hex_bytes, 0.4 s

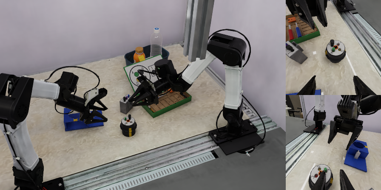R -46 778 884, -84 19 -50, -53 -11 84, 25. L -159 800 839, 84 54 8, 9 0 -100, 60. Camera 909, 0 64 77, 100 1 0

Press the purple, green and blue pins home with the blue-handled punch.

77E87370182D5B4832BA18008008008008008005D1
